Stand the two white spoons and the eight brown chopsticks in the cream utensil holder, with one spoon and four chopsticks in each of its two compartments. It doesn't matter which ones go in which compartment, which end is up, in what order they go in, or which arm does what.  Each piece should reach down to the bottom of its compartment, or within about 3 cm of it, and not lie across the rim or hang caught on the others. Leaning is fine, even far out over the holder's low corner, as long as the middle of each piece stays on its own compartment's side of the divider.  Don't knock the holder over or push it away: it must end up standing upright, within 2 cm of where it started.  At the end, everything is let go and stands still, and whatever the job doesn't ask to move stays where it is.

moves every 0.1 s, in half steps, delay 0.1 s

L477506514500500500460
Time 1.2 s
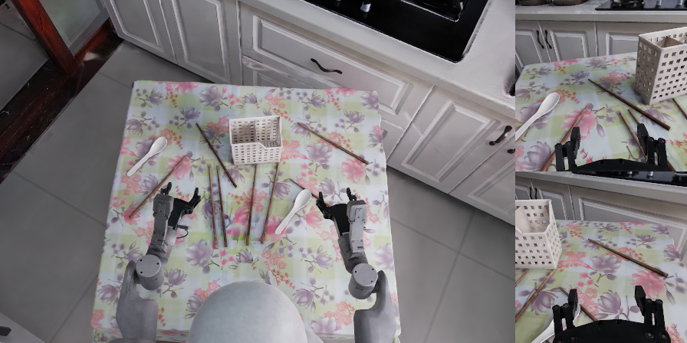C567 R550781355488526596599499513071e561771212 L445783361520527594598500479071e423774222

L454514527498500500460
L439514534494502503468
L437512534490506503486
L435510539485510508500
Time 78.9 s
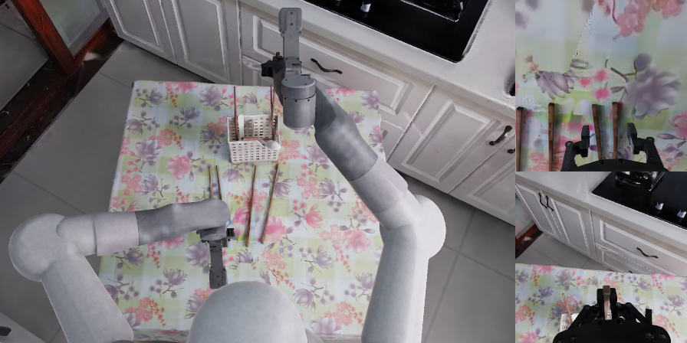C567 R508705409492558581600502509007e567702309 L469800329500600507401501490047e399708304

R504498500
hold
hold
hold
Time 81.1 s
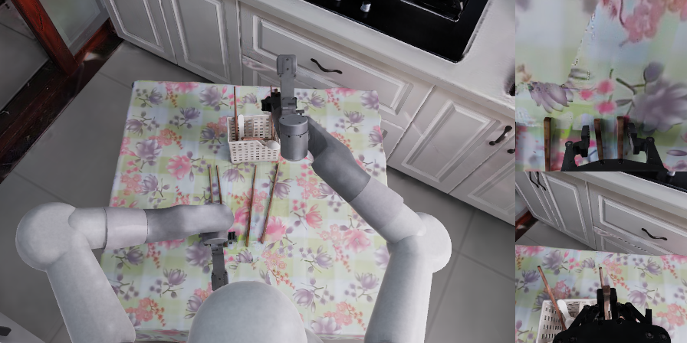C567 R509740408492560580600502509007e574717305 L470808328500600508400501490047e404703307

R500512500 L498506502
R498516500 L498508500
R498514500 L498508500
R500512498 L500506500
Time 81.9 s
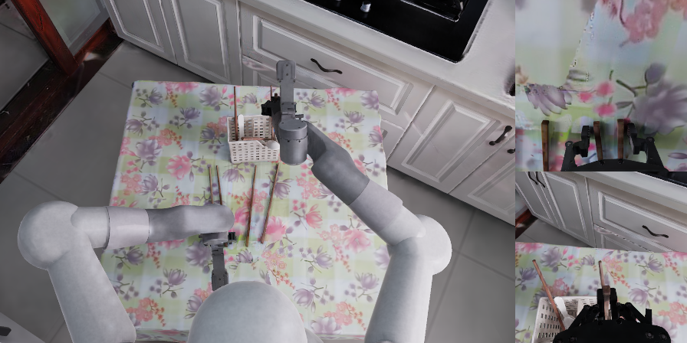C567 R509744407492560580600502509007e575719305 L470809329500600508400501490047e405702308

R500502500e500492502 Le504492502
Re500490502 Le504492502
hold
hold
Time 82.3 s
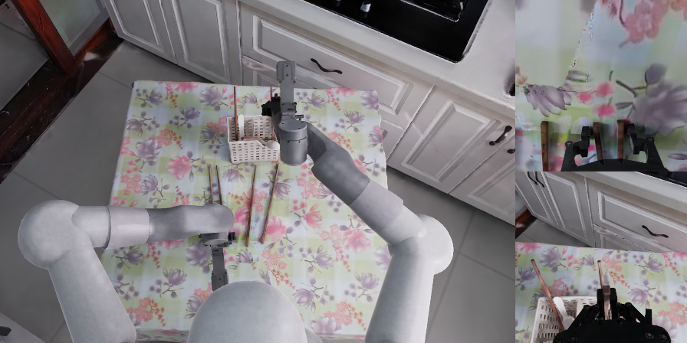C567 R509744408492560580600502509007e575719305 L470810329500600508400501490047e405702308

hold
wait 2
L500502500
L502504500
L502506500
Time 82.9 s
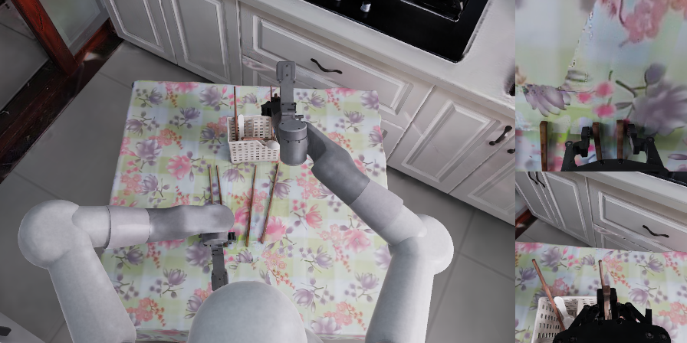C567 R509745407491560580600502509007e575718305 L470810329500600508401501490047e406702308

L500508500
L500500500
hold
L500498500
hold
R500500500498500500514 L500502500500500500460
R500500500498500500512 L500506500500500500460
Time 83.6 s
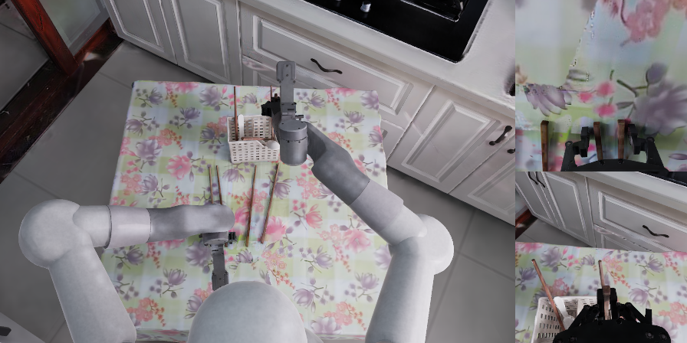C567 R509745407491560579600502509007e575718305 L470810329500600508401501490042e406702308

R500500502500502500509 L500504500500500500465
L500502498500500500484
L500502498500500500487
L500502498500500500487
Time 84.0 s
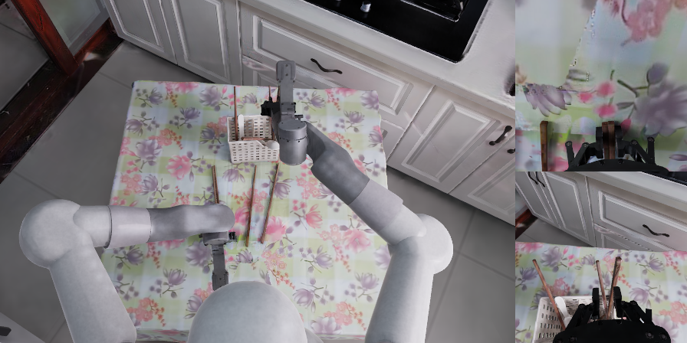C567 R509744408492560579600503509017e575718305 L470810329500600508401501489014e406702308

L500502498500502500487
hold
R504506476 L504480502
R509510453 L509458505500498498490
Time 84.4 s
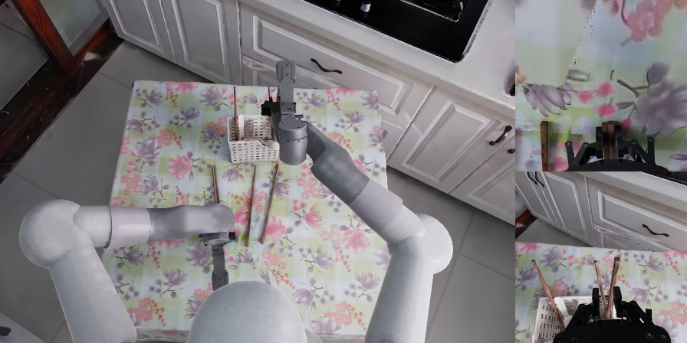C567 R509745407492560579600503508017e575719304 L470810329500600508401501490014e406701308

R509522449500492496500 L512438519501494494490
R508530455499488494500 L513432527503490492490
R507530465499490494500 L511442525503490494490
R505532465499484492500 L511444527503488492490
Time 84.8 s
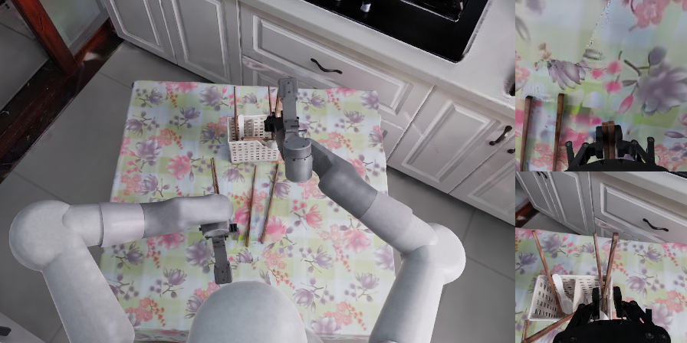C567 R510749398490561579599500513017e582721300 L472799332503600508401505485014e403697306

R504534461499476488500 L511438533503484488490
R509532465499478488500 L508440535503484488490
R507532467499478488500 L508442535503484486490
R504534463499476486500 L508438537502482484490e484472483
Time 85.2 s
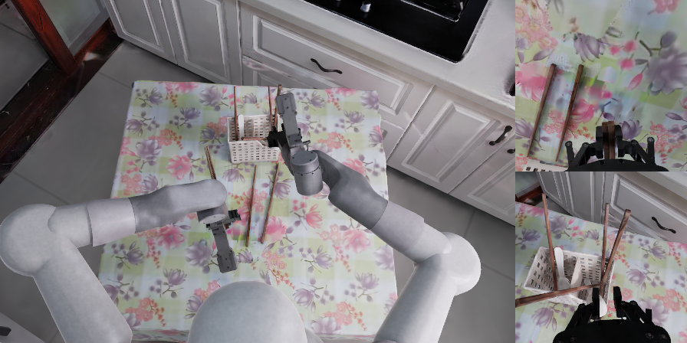C567 R511755391482562577596492528017e589722296 L475787337511599510404513475014e400693304

R505534465499480486500 L508440537503482486490e488470485
R503534466499478488500 L504440540503482488490
R500536462499476486500 L506438542501480486490
R505534465499478486500 L506440540501482486490
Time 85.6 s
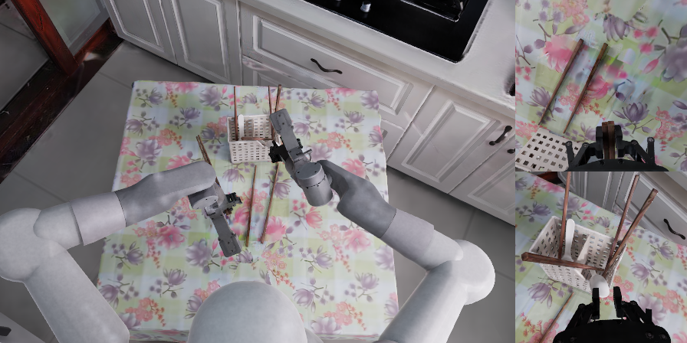C567 R511761384476564573588483544017e594721292 L476776344519597512410523463014e398689301

R498532464499478488500 L506440540503482486490
R500532464499476488500 L504438542502482484490
R500530464497478488500 L502440540500482484490
R503528468499478486500 L502442538499482486490
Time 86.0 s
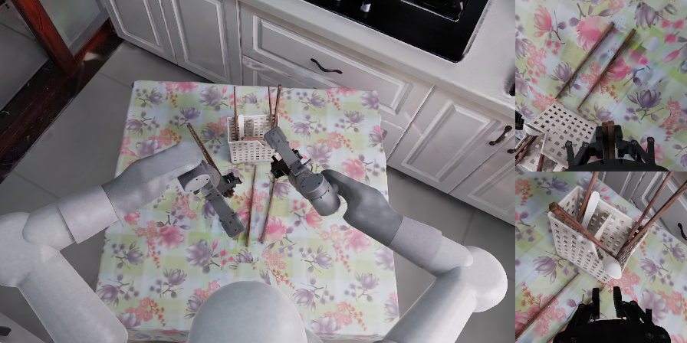C567 R511768376470567568578476558017e598719289 L478764352528595515419532452014e395687299

R497530466501476486500e513498487 L502438540500482484490
R499530466499478488500e511500489 L502440540500484484490
R496530464497478488500 L500442540498482484490e499482494
R499528466499476486500 L500440542498482484490e501482494
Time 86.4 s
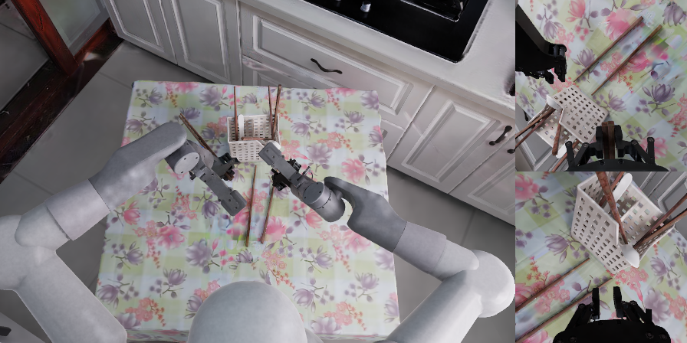C567 R510774370465570562564470570017e600718287 L478752359537591518429540442014e394686297

R497524468499478488500 L498442542501484486490
R495524468499478488500 L498442540498484484490
R493526467499474486500 L498440542496482482490
R495522472499478488500 L500448536498484484490
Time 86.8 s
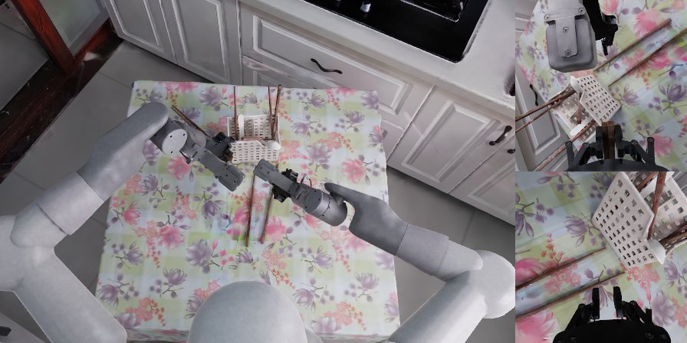C567 R509779363462574555548465581017e601715286 L478741368545587521442546433014e395684297

R495520472499478488500 L500448536498484484490
R493522467499474486500 L498442542496482480490
R493518475499478488500 L497452534496486484490
R491518473499476488500 L497456532496486484490
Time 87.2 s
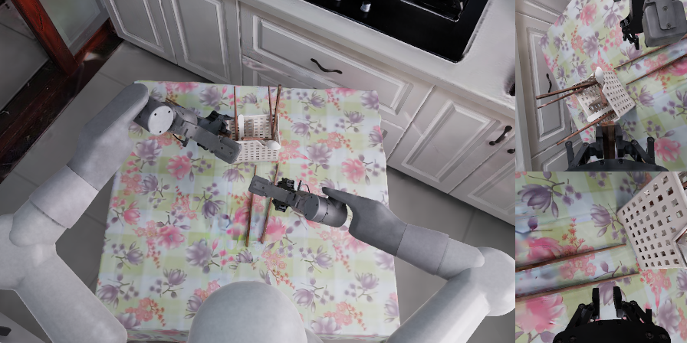C567 R508784357460578548530462587017e601712287 L478730376552581525457551425014e396684297

R489522467498470484500 L496448541494484479490
R494514477499480488500 L497462530496488484490
R492512479501480488500e493494509 L497464530494488484490e508492503
R489520469500470484500e489492513 L500452538492484477490e513492507
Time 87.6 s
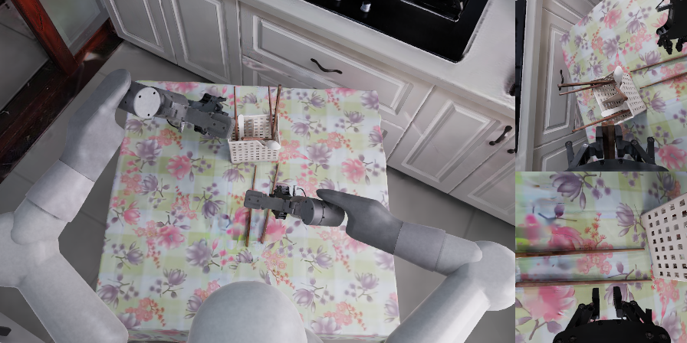C567 R507787352461582541511460591017e600709289 L477722382560575528471552420014e397684298

R484524461498464482500 L497448549493480475490
R487520465498466482500 L501454548491480473490
R489516471498466482500 L508462543489482473490
R489516471498466480500 L512466543489484473490
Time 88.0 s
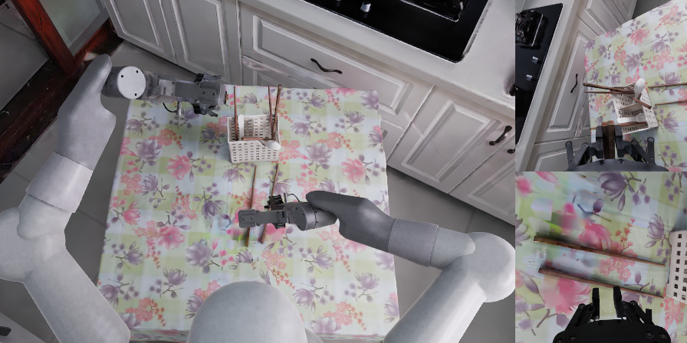C567 R504792345462588530483461590017e596706293 L477712391569565532492550414014e400684300

R489514475500466480500 L518472538489484471490
R489514475500464482500 L522480536489484471490
R494514477498466480500 L523486528487488471490
R494512479498466480500 L522490522487490471490
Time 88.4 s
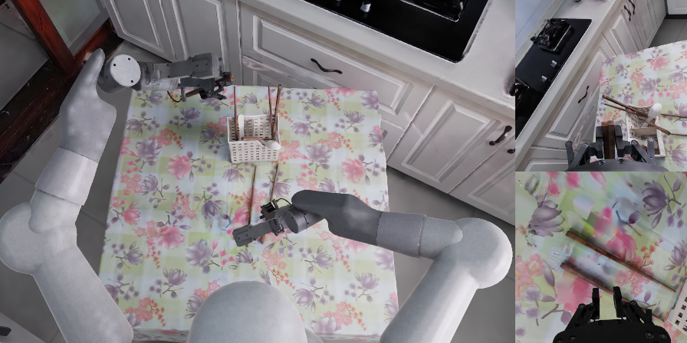C567 R501795340469593521455466583017e590701297 L481707399578552535512542410014e403688304

R492510481500466482500e466488519 L520494520487488471490
R496510482500466480500e468490519 L518496516485490471490
R496510482498466480500 L515496511485492471490
R497510486500466482500 L513496511485492471490
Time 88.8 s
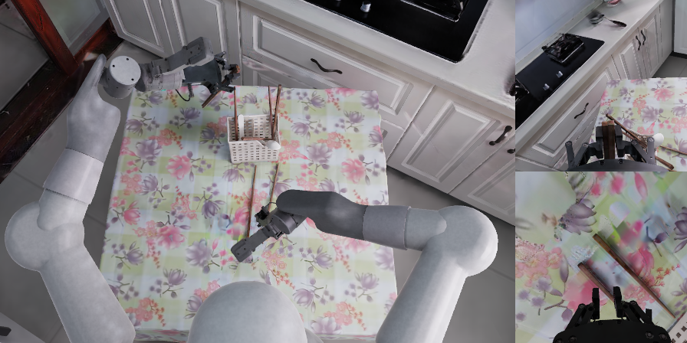C567 R500797335478597513431475568017e582698302 L485705403585539537527529408014e404693306

R501508490500466482500 L511496507483496470490
R503508490498466480500 L507498507483496470490
R503506494500466480500 L507500507485496471490
R503506494500466480500 L507498505485498471490
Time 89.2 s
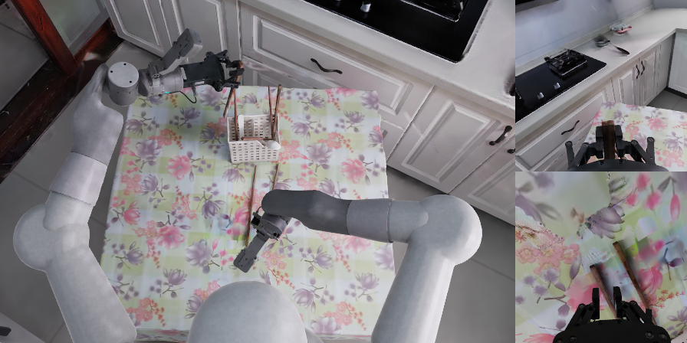C567 R500799333488599508414486548017e574694305 L488704404590524536535511407014e404699307

R503506494498466482500 L507498505485500473490
R504506496500468482500 L507498505486500475490
R506504497501478486500 L508498503488500483490
R504502498499486492500 L504500504493500489490
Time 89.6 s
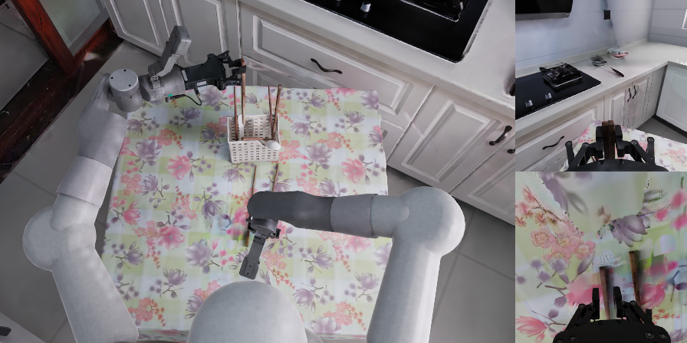C567 R500800332499600506404497527017e566692308 L489704405593511535536495407014e405705308

R504500502500494496500 L504496502497502494490
hold
hold
hold
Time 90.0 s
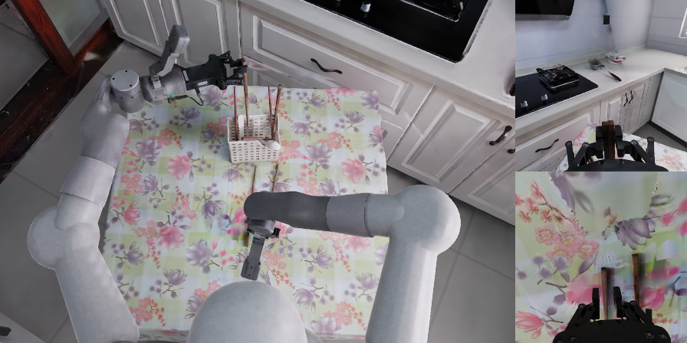C567 R500800332501600506403500523017e565691308 L490704406594509534535491407014e406706308

hold
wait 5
R500508500 L500524500
R498514500 L500548500498500498490
R498518498 L500570500
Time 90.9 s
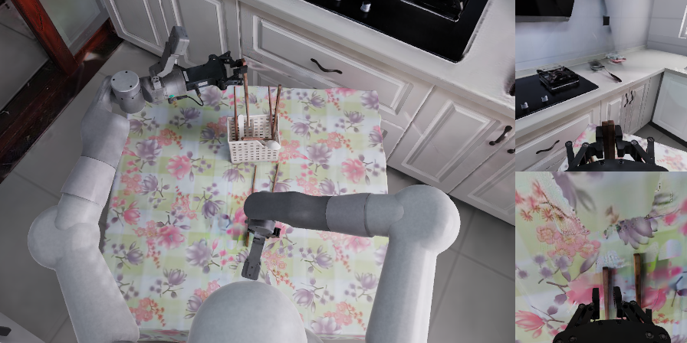C567 R501801332502600506403500523017e564692308 L490706406594508534534491407014e406707308

R498518500 L498576500
R498516500 L498576498496498500490
R498514500 L498572498
R498514500 L498566498
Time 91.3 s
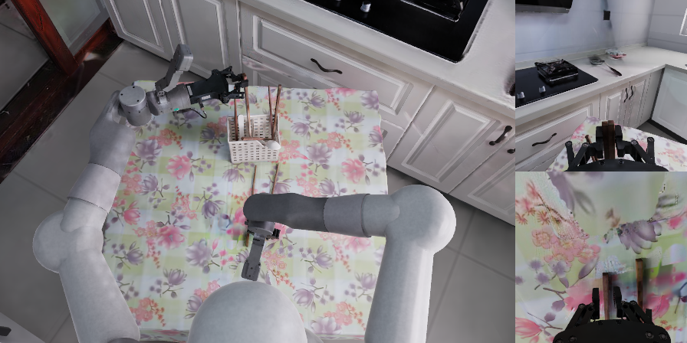C567 R500804332502600506403500523017e563694309 L490720405594508534535490407014e406713308

R498512500 L498562500496500500490
R498510498500502500500 L500558498
R498510498 L500554498e508534497
R498510498 L500548498e506532497
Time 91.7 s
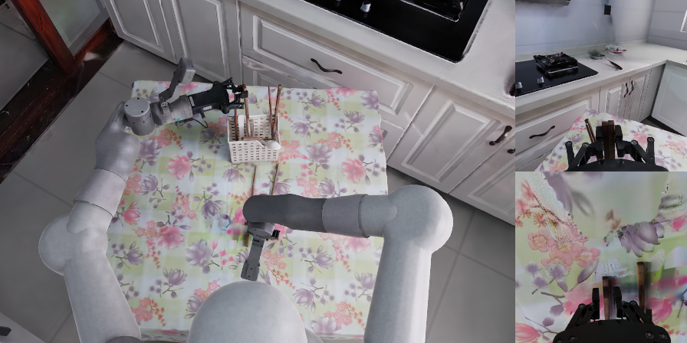C567 R500806332502600506403501523017e563695309 L490731405594509534535489407014e407718308

R500508500 L502536498
R500506500 L500522498
R498506500 L500518498
R498506500 L500520498
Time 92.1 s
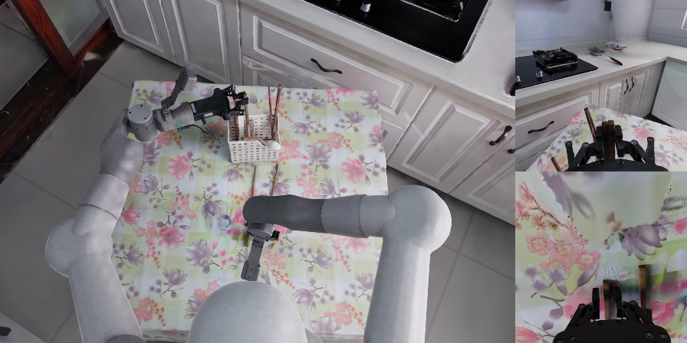C567 R500808332502600506403501523017e562696309 L490737405594508534535488407014e408722307

R498504500 L502518498
R498504500 L500516498
R498506500 L500516498
R498508500 L500518498
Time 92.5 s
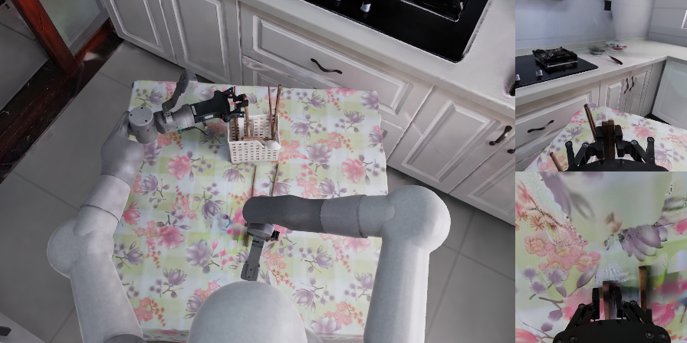C567 R500808332502600506403501523017e562696309 L490740405594508534535488407014e408723307

R498508500 L502518498
R498506500 L500516500
R500506500 L500516498498500500490
R500506500 L500514498
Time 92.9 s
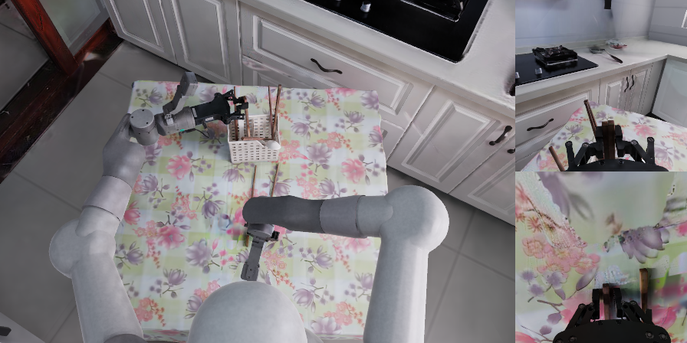C567 R500809332502600506403501523017e562697309 L490742405594508534535488407014e409724307

R498506500 L500512498
R498504500 L500508500
R500504498 L502506500
R500504498 L502504498
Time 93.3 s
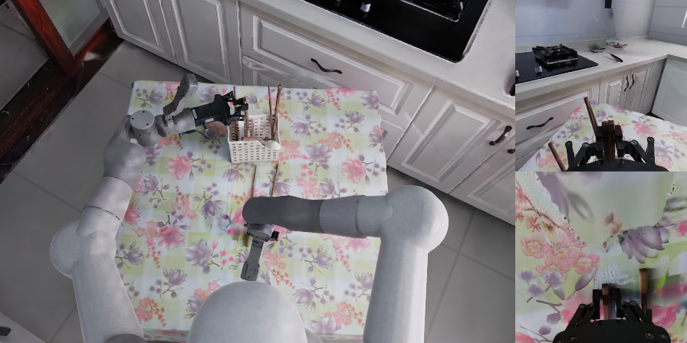C567 R500810332502600506403501523017e562697309 L490743405594508534535488407014e409725307

R500504498 L500504498
R500504498 L498504500
R500504498 L498504500
R500504498
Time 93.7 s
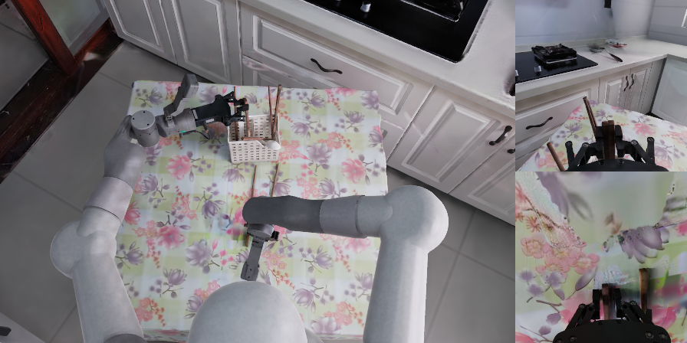C567 R500810332502600506403501523017e562697309 L490744404594509534535488407014e409725307

R500504498
R500504498
R500504498
R500504498500502502483 L500500500500500500514
R500504498500502502483 L500500500500500500511
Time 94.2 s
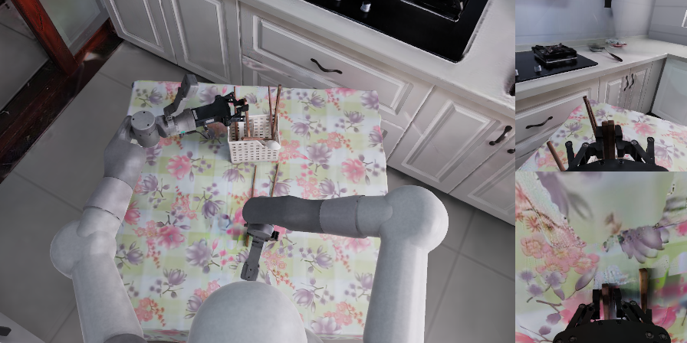C567 R500810332502600506403500523013e562697309 L490744404594509534535488407015e409725307

R502504498500500500492 L500500500500500500508
R500502500500500500494
R500502500500500500494
R500502500500500500494
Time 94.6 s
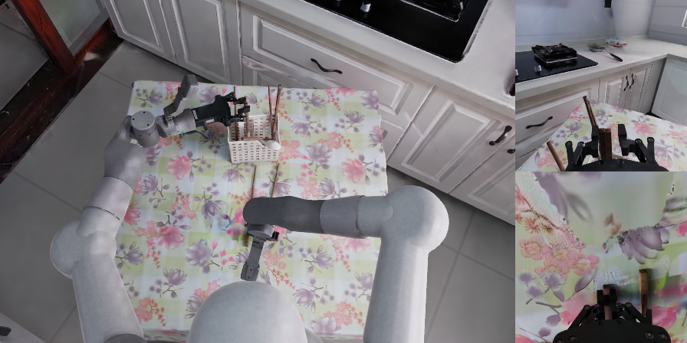C567 R500810332502600506403500524007e562697309 L490744404594509534535488407024e409725307

hold
R505478508 L483484488
R510454515500502500494 L463468475
R509436529503510506494 L459474470
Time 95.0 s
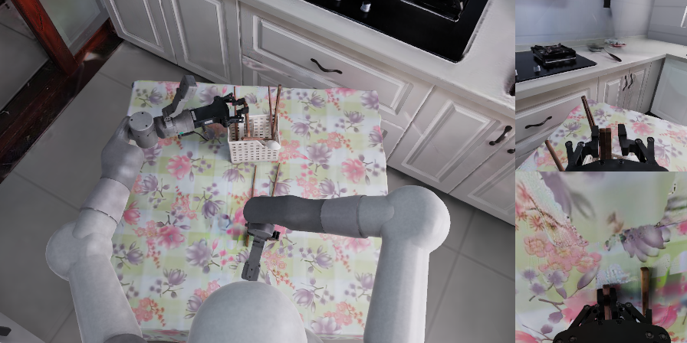C567 R501808332502600506403501524007e563696309 L488742402594509534535487407024e406724306

R508432535505514508494 L470488465502504502500
R510434537505514508494 L474500462502506502500
R508434537505516512494 L478508462507508505500
R508434539505520514494 L482514460511512509500
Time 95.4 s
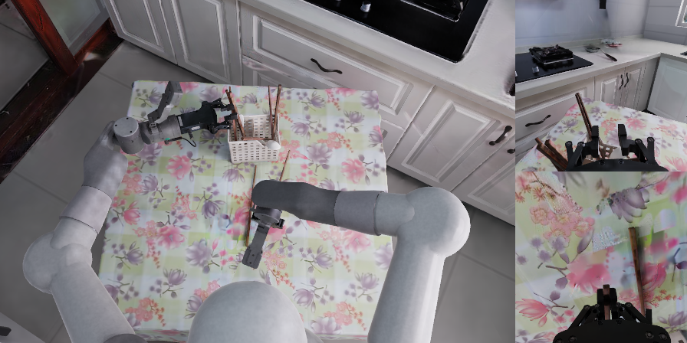C567 R503795339498600508406495532007e569690306 L481740396594509532533490406024e397723301

R506434542505522514494 L484514459511514509500
R503456528503514508494 L489510475507510505500
R503456532503514510494 L491512475509510507500
R504444538501518514494 L491518467513514511500
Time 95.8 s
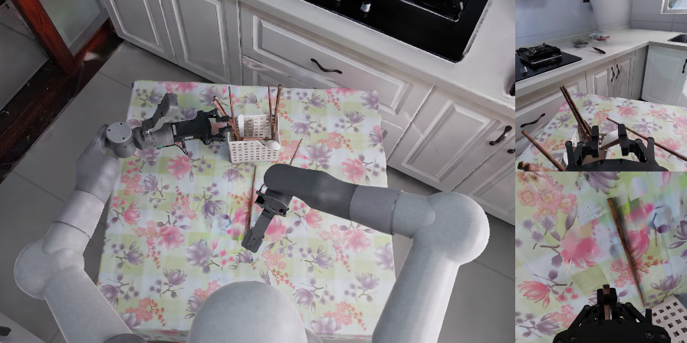C567 R504784345491599511411487543007e575686303 L479743388596512524525498403024e393722298

R507434546503522514494 L488518461513516513500
R503456530503514510494 L491510475509510507500
R503456532501512510494 L494512477509510507500
R504444538499518514494 L495520466513516513500
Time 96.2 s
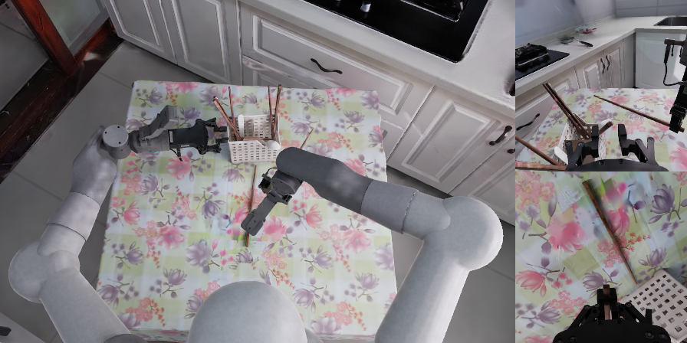C567 R505775352485598513418480553007e579684301 L477746382597517517516508402024e392721297

R505434548502522516494 L494522460513518513500
R503456532503514510494 L496512476509510507500
R501456530501514512494 L498516476509510509500
R502446536500518516494 L496522464513514513500
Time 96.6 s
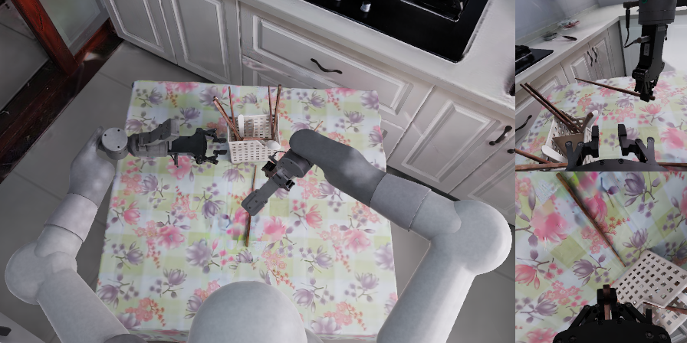C567 R506765359478596515427473562007e581683299 L476750376597524509505517401024e390721296

R505436548502522516494 L496524460515516513500
R503436546500522518494 L498526460515518513500
R500436544500522520494 L500528458516520515500
R504444542500520516494 L500524462514516515500
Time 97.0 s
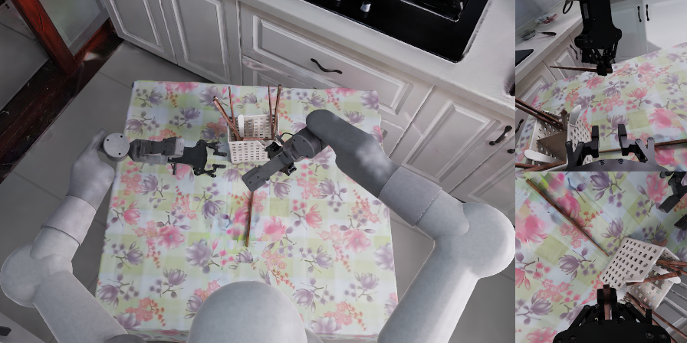C567 R506753367469593518440466573007e583682298 L475756368595532500491527404024e389720295

R502444540500520516494e498486496 L500524462516516515500
R498438544500522520494e498488496 L502528458517518514500
R500448538500518516494 L502524464513516513500
R498448538498520518494 L504528463514516515500
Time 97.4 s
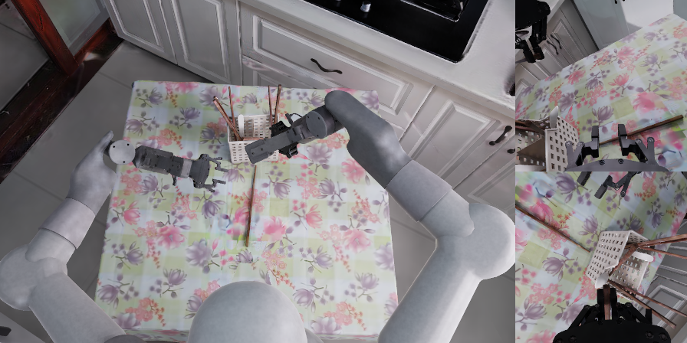C567 R507742375460589523456460581007e583681297 L476761359590543493476536410024e387718293

R496442541498524522494 L506534457518520518500
R499456532500518516494 L505524465513516513500
R499456534498518518494 L507524465513516513500
R498446542496524524494 L508536457518520518500
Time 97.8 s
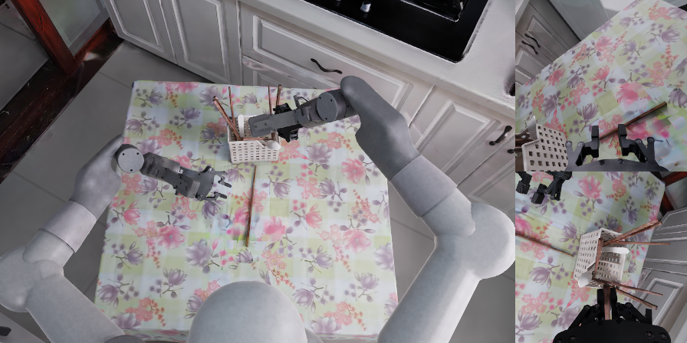C567 R506733382453584527474457586007e583681297 L477768352584553487461542418024e386717293

R497462530500516516494 L509522469511514513500
R497464528500516518494 L509524469513514513500
R494452537497522526494 L510540459520520518500
R498448544497526530494 L517546450520524522500e503484506
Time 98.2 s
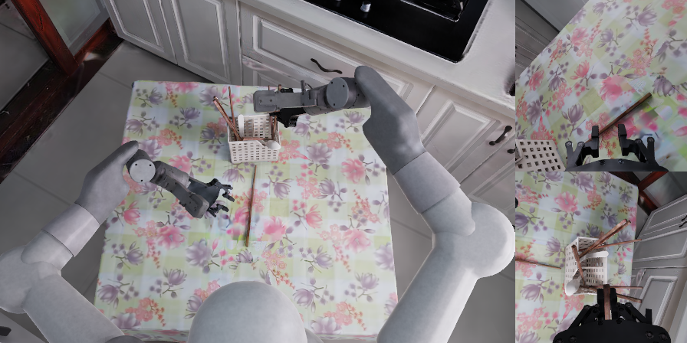C567 R506724389445577533493456590007e582682298 L478775344575565484446545429024e385716292

R498452542497526530494 L519546452520524522500e507486511
R500458540497524530494 L522546456520526522500
R502460540497524530494 L524546459518524522500
R502466536497524530494 L525542465518524524500
